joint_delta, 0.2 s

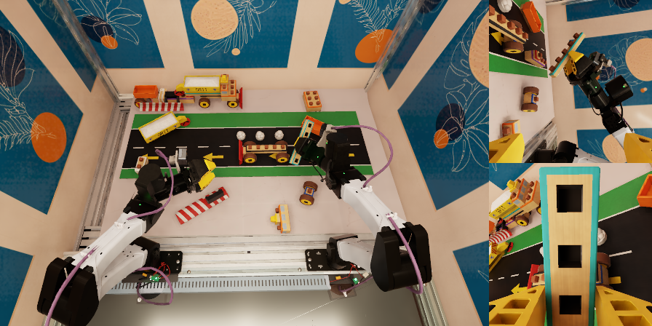R joints 10 65 36 2 -13 34, 353 -208 174, 82 36 -45, 4 -81 -58, 31. L joints -22 50 19 24 41 -78, 227 97 217, 45 -89 -9, -7 -14 99, 66. Camera -166 -1 943, 50 -1 -87, -1 -100 0

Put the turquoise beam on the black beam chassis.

R535500495608485586469 L448512463646452444499
